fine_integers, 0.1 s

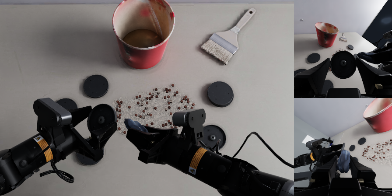R 194 14 218, 50 81 -31, 40 -54 -74, 33. L 230 100 197, 63 -67 -40, -59 -74 32, 73. Camera -2 -8 850, 40 1 -92, 0 -100 -1
19376,1385,21753,-19757,-1121,-8217,3319,23006,10031,19657,21562,-5059,12118,7337

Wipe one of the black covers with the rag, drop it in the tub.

19400,1322,23108,-18321,3917,-4572,0,22733,10237,20413,21074,-2212,10970,3252
